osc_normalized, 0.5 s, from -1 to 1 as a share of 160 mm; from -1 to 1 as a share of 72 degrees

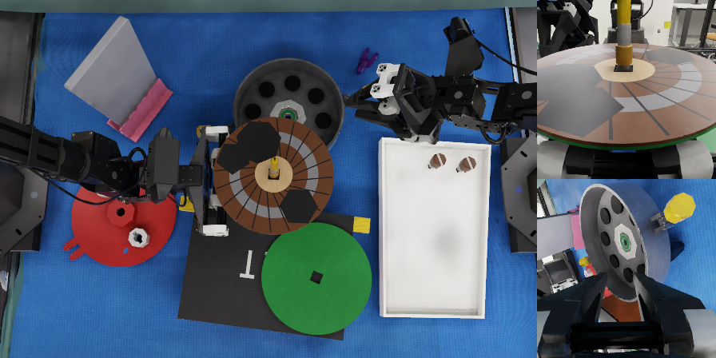R 113 -125 127, 25 76 -60, -22 -56 -80, 25. L 0 3 137, 1 -100 1, -100 -1 1, 7. Camera -141 -7 792, 21 2 -98, 1 -100 -2

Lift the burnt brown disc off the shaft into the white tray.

[-0.385, -0.094, 0.120, 0.286, -0.062, 0.135, 0.18, 0.000, 0.000, 0.000, 0.000, 0.000, 0.000, 1.00]
